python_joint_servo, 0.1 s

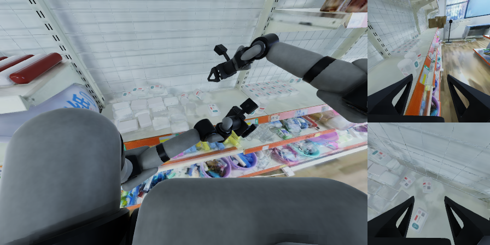R joints -61 40 -43 -91 66 51 -8, 646 -101 162, 56 45 -69, 62 -79 -1, 68. L joints -17 17 -59 -120 14 28 -2, 423 -231 77, 40 -89 -20, -92 -38 -12, 77. Torso joints 708. Base. Camera 64 62 434, 69 -1 -72, -1 -100 1
right.servo_j([-1.071, 0.703, -0.742, -1.585, 1.146, 0.888, -0.139])
right.gripper.move(0.068)
left.servo_j([-0.297, 0.292, -1.035, -2.093, 0.240, 0.489, -0.032])
left.gripper.move(0.077)
torso.move(0.708)
base.move(0.000, 0.000, 0.000)

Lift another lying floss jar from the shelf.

right.servo_j([-1.084, 0.633, -0.765, -1.514, 1.105, 0.935, -0.149])
left.servo_j([-0.268, 0.323, -1.087, -2.095, 0.188, 0.416, -0.033])
left.gripper.move(0.078)
